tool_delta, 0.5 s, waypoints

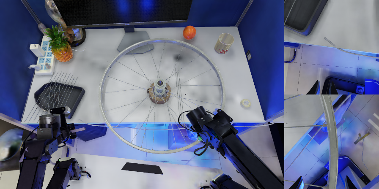R 242 765 172, 27 93 25, 68 0 -73, 43. L -323 775 195, -2 88 48, 99 -5 14, 11. Camera 886, -2 91 41, 100 2 0

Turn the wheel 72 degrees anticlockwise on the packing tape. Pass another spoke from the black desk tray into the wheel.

R492514499493504508501 L492440513501502505499
